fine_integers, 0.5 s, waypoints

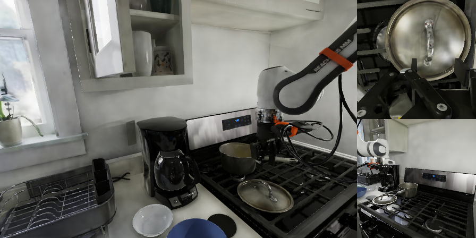R 400 105 168, 0 -1 -100, 13 99 -1, 55. Camera 49 671 494, 84 -49 -22, -51 -86 -5
39969,10463,16830,2115,31323,-84,5492

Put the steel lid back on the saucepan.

40053,10465,8372,2042,31461,-40,5493
